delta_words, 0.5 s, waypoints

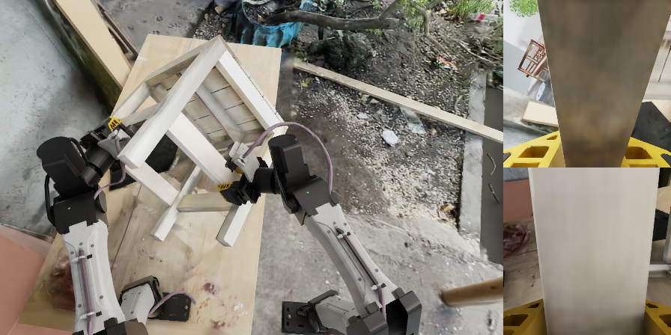R -52 651 350, -84 45 30, 36 6 93, 52. L -295 577 442, 24 18 95, 58 76 -29, 23. Camera 944, 1 86 50, 100 -1 0

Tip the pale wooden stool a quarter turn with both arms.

R left 3 up 52 away 7 tipaway 2 ccw 4 tipleft 2 close 41 L left 12 down 17 near 13 tipnear 5 ccw 6 tipright 16 close 23
